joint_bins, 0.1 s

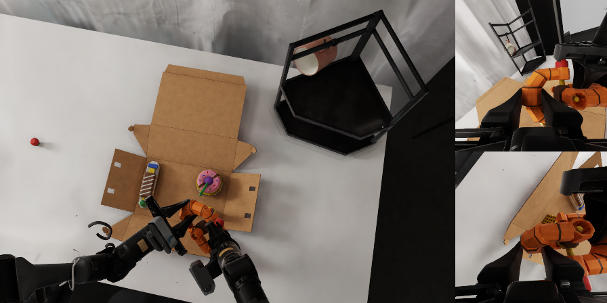R joints 41 68 -42 2 45 -98, 205 -128 130, 30 25 -92, 65 65 39, 36. L joints -65 91 -34 -34 -46 44, 265 -36 176, 76 -61 -23, -65 -64 -41, 35. Camera 122 -165 1272, 27 6 -96, 21 -98 0

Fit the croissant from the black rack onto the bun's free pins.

129 127 128 125 128 130 0 128 128 128 128 128 128 0
